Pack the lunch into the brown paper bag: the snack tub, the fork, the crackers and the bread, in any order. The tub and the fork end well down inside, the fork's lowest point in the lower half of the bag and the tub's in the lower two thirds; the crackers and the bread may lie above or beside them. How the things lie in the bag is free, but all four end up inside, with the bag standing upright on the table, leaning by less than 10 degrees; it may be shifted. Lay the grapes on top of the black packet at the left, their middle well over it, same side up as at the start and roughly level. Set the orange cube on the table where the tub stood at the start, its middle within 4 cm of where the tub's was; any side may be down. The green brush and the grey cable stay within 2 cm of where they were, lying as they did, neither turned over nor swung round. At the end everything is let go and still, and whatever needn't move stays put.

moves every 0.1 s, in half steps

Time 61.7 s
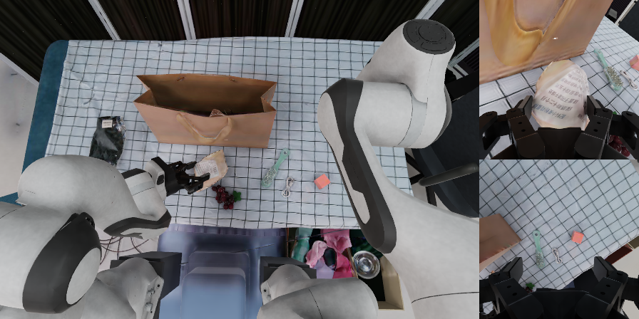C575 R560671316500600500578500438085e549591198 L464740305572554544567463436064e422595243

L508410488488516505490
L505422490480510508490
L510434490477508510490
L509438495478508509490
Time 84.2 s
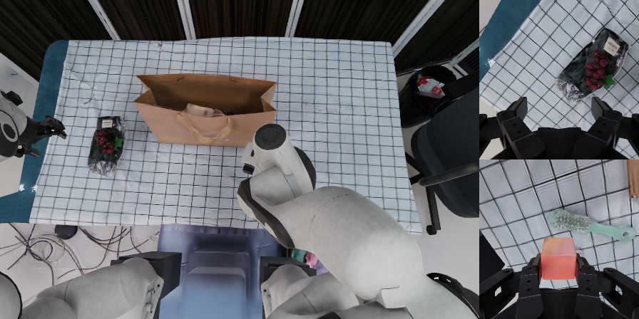C575 R523733294517598491530503595036e539590220 L357706315500600500579500561078e406589221

R370492507505450506490
R371496511504450504490
R374500514506448503490
R375504521506448500490
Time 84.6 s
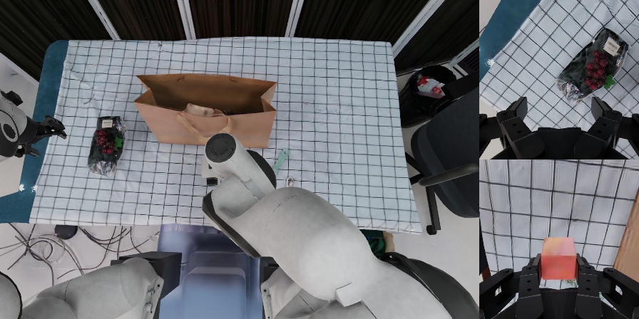C575 R495732296516599502490500599036e531590223 L357706315500600500579500561078e406589221

R373502522506450500490
R375506527506450497490
R376506531506450497490
R377510535506450495490
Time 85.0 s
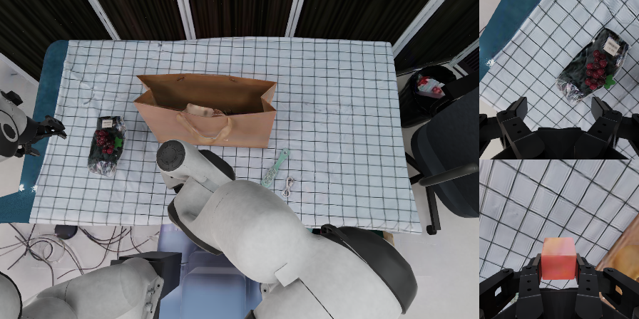C575 R468733301514598512452497588036e518594230 L357706315500600500579500561078e406589221

R377510538506450495490
R377512541506450492490
R378512539507450490490
R382516544506452489490
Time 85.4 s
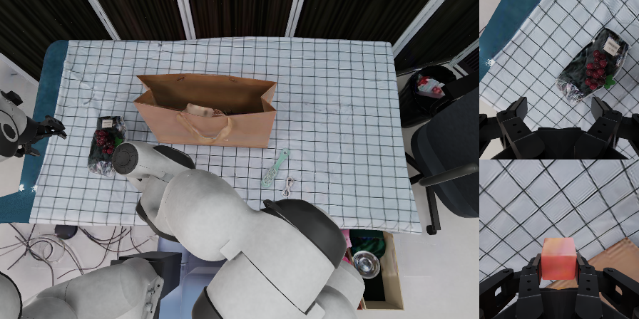C575 R442736309513597521422497563036e504601238 L357706315500600500579500561078e406589221

R385520544506452489490
R417538537505466490490
R442552526504478493490
R476554512503488497490
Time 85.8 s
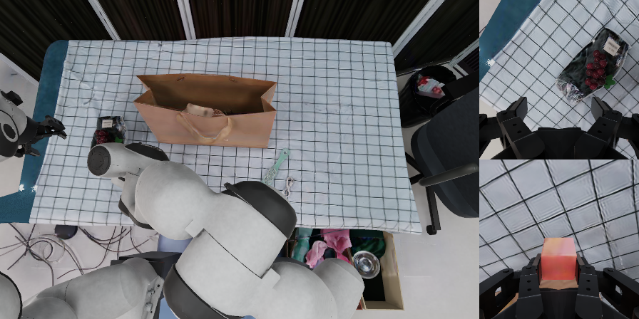C575 R426745315514595527410501543036e492611245 L357706315500600500579500561078e406589221

R486546508
R498530504
R498520504
R498516504
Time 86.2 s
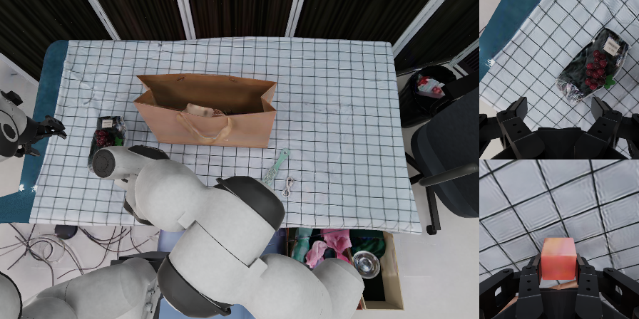C575 R425751315513595527410500543036e489615248 L357706315500600500579500561078e406589221

R500518503
R500512503
R497504503
hold
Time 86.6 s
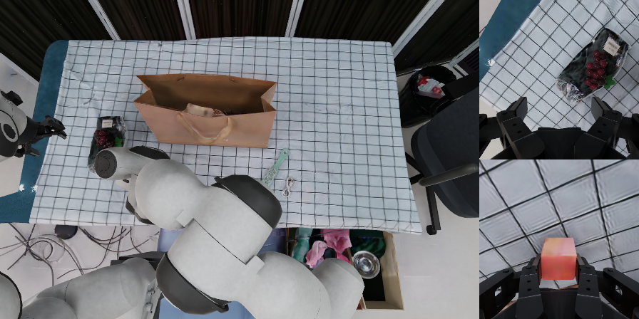C575 R425753315513595527409500542036e488617249 L357706315500600500579500561078e406589221

hold
hold
hold
R501498501501500499528
R500498500501500499528
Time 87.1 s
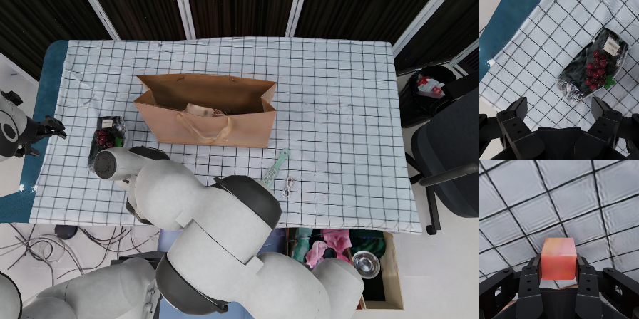C575 R425753315513595528409500542039e488617248 L357706315500600500579500561078e406589221

R500498500500500500528
R500498500500500500521
R501470501500500500512
R500442500
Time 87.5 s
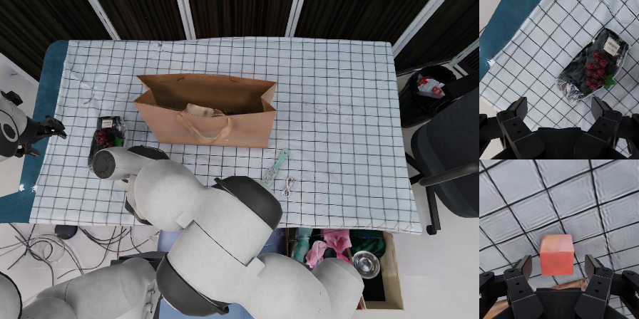C575 R424750316513595528409500542064e490615247 L357706315500600500579500561078e406589221

R503402497
R504388493
R503410494
R503440494
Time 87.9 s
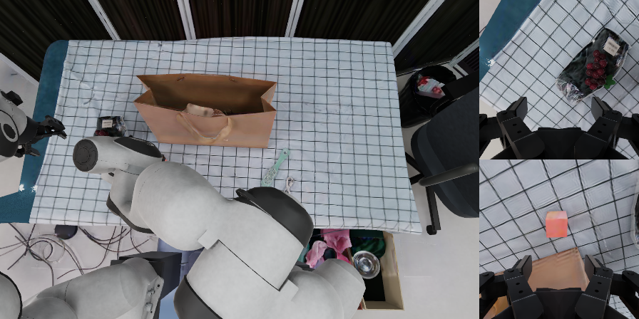C575 R425729316513595529410500543064e498606242 L357706315500600500579500561078e406589221

R502482496
hold
hold
hold
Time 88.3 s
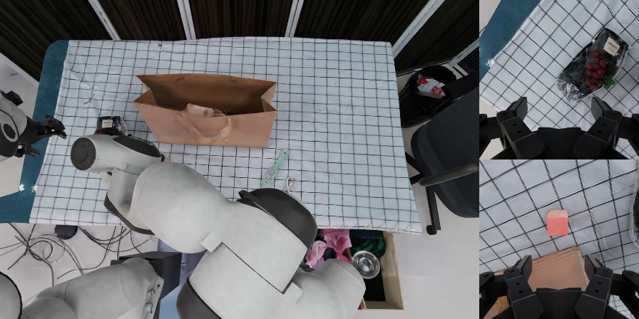C575 R425728316513595528410500543064e499605241 L357706315500600500579500561078e406589221

hold
hold
hold
hold
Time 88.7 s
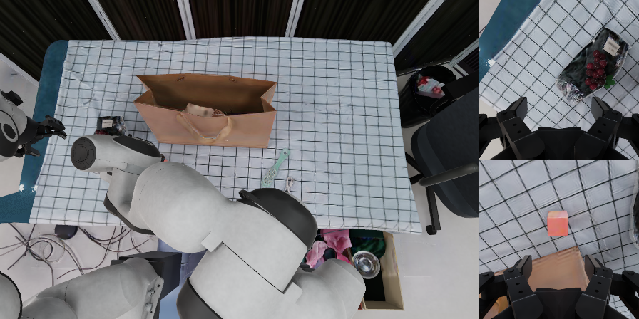C575 R425728316513595528409500542064e499605241 L357706315500600500579500561078e406589221

hold
hold
hold
hold
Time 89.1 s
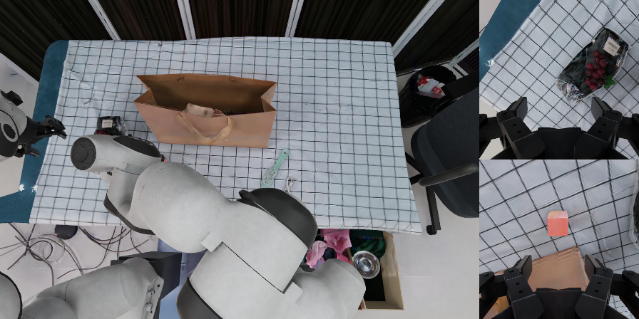C575 R425728315513595528409500542064e499605241 L357706315500600500579500561078e406589221

hold
hold
hold
hold
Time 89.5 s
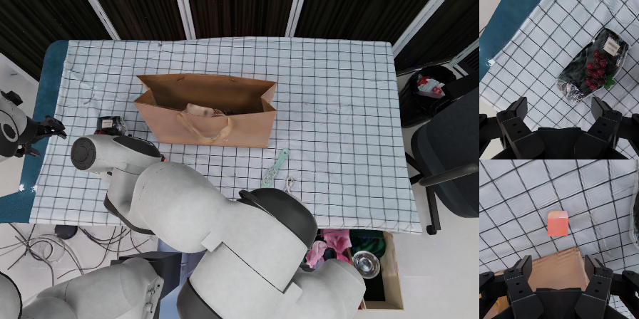C575 R425728315513595528409500542064e499605241 L357706315500600500579500561078e406589221

done
